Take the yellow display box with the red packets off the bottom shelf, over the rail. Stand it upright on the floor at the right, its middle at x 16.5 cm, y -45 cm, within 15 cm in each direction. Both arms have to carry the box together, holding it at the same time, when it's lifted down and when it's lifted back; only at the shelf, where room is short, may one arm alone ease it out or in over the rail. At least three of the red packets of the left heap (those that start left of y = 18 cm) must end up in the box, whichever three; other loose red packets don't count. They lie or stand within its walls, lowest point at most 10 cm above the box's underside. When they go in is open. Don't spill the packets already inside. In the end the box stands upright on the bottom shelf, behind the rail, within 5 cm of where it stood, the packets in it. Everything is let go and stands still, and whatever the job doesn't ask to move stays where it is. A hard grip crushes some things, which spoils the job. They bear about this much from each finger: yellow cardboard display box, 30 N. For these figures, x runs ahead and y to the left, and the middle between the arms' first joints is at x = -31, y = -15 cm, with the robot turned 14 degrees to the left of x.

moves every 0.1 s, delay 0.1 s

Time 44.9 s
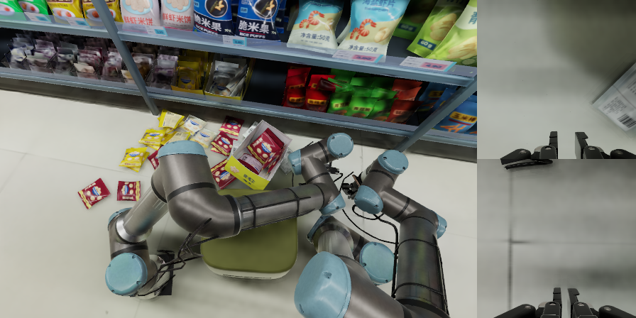C562 R610734326499600500402500520009 L579725370508592539402500520021

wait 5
R500500501500500500509
R500499501500500500509
R500493501500500500509 L500494498
R500487500500500500509 L499489495
R500482500 L499483493
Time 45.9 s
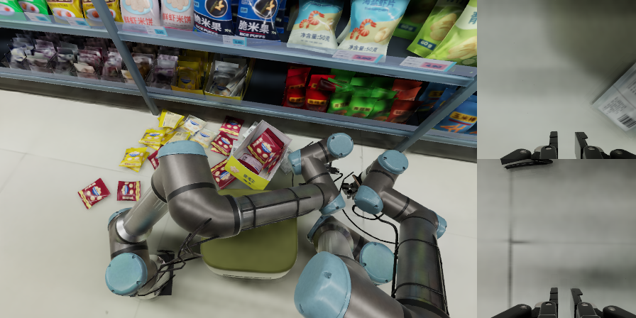C562 R610733326499600500402500520017 L579725370507592538402499520020

R500478500 L499477492
R500476500 L498475491
R500476500 L498475491
R500476500 L498475491500500499540
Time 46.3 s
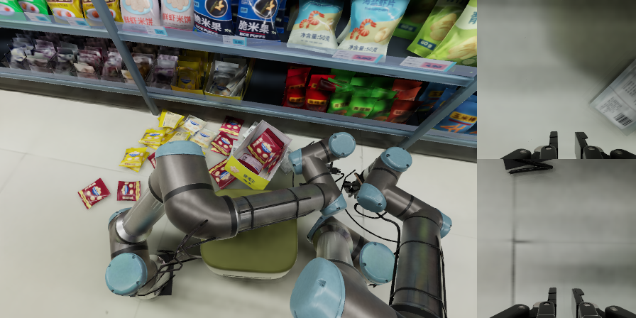C562 R610729326499600500402500520018 L579721368507592538402499520020

R500476500 L498475491500500499540
R500475500 L498475491500500500540
R500475500 L498475490500500500540
R500479500 L499479492500500500540
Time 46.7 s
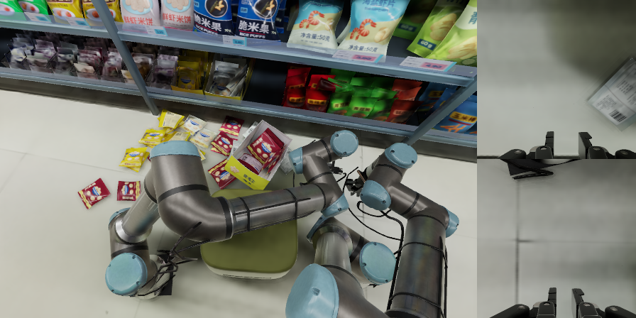C562 R610723326499600500402500520018 L578716366507592538402499520036

R500485500 L500483495500500499540
R500491500 L500488497500500499529
R500495500 L500492499500500499528
R500497500 L501494499500500499525
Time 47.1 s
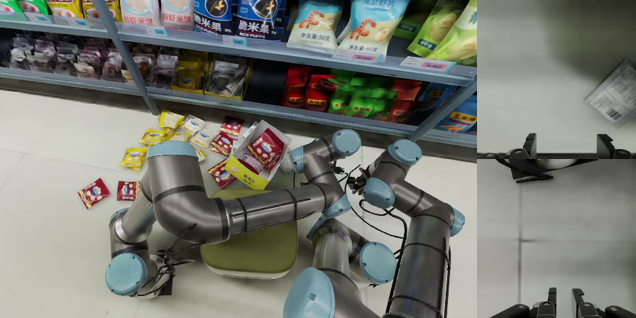C562 R610719326499600500402500520018 L578712365507592538402499520069

L501495500500500500514
L500496500
L500497500
hold
